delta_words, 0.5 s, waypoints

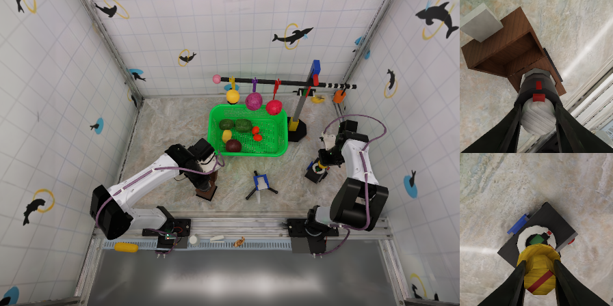R 375 834 427, -2 98 21, 99 0 11, 24. L -142 813 340, 12 99 9, 61 0 -80, 29. Camera 945, -3 87 50, 100 4 0

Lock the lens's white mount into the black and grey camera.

R right 0 close 12 L up 11 tipaway 1 tipright 1 close 11
